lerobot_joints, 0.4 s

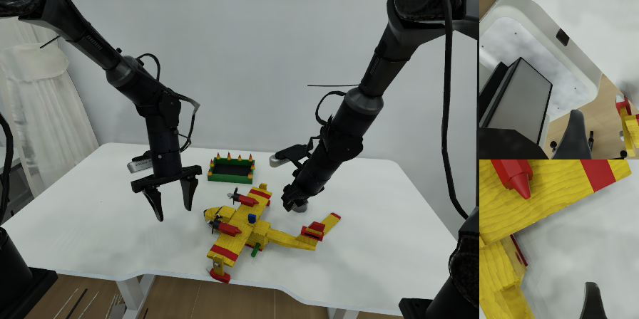R joints 22 117 -43 -76 -6 54, 315 -143 96, 29 25 -92, 71 -71 4, 48. L joints -30 109 -55 -16 52 -67, 204 125 143, -29 -10 -95, 71 -69 -14, 59. Camera -175 -57 511, 85 9 -52, 11 -99 0
{"right_j1.pos": 21.8, "right_j2.pos": 116.9, "right_j3.pos": -42.7, "right_j4.pos": -75.8, "right_j5.pos": -5.5, "right_j6.pos": 54.2, "right_grip.pos": 48, "left_j1.pos": -29.6, "left_j2.pos": 108.5, "left_j3.pos": -54.9, "left_j4.pos": -15.6, "left_j5.pos": 52.3, "left_j6.pos": -67.0, "left_grip.pos": 59}

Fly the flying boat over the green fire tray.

{"right_j1.pos": 19.0, "right_j2.pos": 119.1, "right_j3.pos": -46.2, "right_j4.pos": -68.2, "right_j5.pos": 1.1, "right_j6.pos": 59.5, "right_grip.pos": 46, "left_j1.pos": -24.0, "left_j2.pos": 114.0, "left_j3.pos": -58.9, "left_j4.pos": -24.5, "left_j5.pos": 55.8, "left_j6.pos": -59.7, "left_grip.pos": 60}
